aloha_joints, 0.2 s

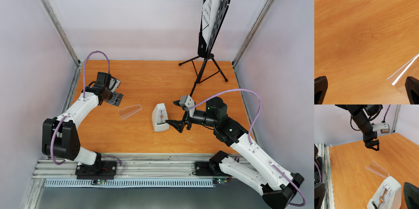R joints 37 44 44 -20 -29 -10, 177 -68 297, 36 89 -28, 93 -37 -1, 92. L joints -10 84 60 -34 -4 15, 365 248 138, 53 -2 -85, -35 -92 -19, 92. Camera -172 6 942, 51 -1 -86, 0 -100 1
[-0.180, 1.460, 1.049, -0.599, -0.076, 0.258, 1.00, 0.653, 0.760, 0.775, -0.342, -0.514, -0.166, 0.99]

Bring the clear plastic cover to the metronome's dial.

[-0.237, 1.574, 1.169, -0.789, -0.057, 0.402, 1.00, 0.540, 0.875, 0.900, -0.456, -0.882, -0.344, 1.00]
